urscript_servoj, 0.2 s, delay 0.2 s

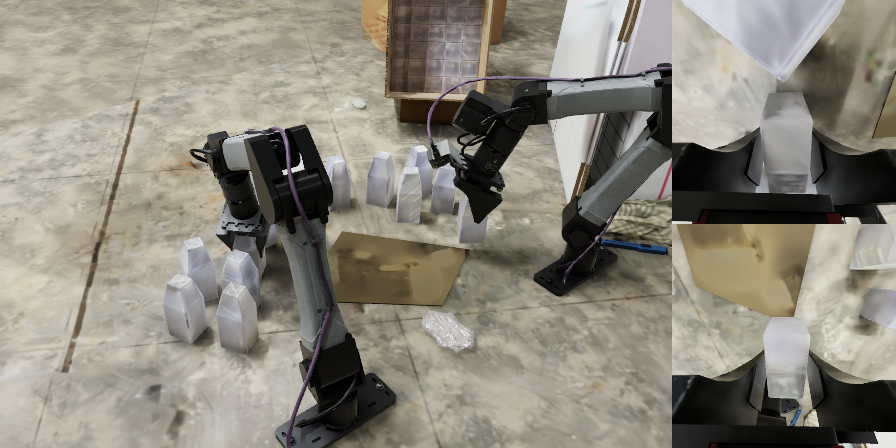R joints 37 65 52 -54 -6 -12, 171 -167 117, 24 31 -92, 78 -63 -1, 48. L joints -8 113 88 -50 13 37, 399 238 60, 21 -25 -95, -73 -69 2, 49. Camera -499 677 836, 65 -48 -59, -59 -81 0
servoj([0.6469, 1.1355, 0.9022, -0.9444, -0.1034, -0.2175]) # right
rq_move(113) # right
servoj([-0.1370, 1.9794, 1.5306, -0.8704, 0.2216, 0.6463]) # left
rq_move(112) # left

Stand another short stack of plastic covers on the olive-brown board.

servoj([0.8976, 1.3495, 1.0280, -0.8351, 0.0331, 0.0658]) # right
rq_move(240) # right
servoj([-0.1417, 1.9786, 1.4964, -0.8264, 0.2063, 0.6157]) # left
rq_move(238) # left
